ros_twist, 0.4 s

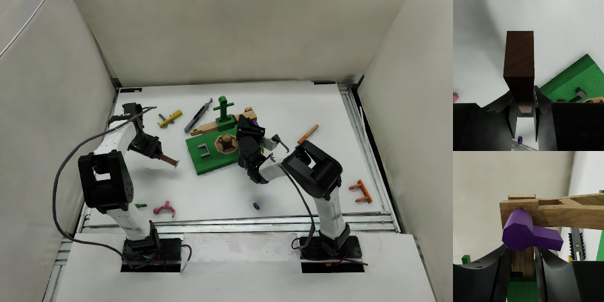R 441 -23 171, 99 -16 -1, -1 3 -100, 24. L 337 312 99, 20 1 -98, 90 -40 18, 16. Camera -191 23 964, 53 2 -85, -1 -100 -3

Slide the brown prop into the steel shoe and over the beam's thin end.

right_twist: {linear: {x: 0.000, y: 0.000, z: 0.000}, angular: {x: 0.00, y: 0.00, z: 0.00}}
right_gripper: {position: 0.000}
left_twist: {linear: {x: 0.015, y: -0.022, z: 0.054}, angular: {x: 0.46, y: -0.32, z: -0.43}}
left_gripper: {position: 0.000}
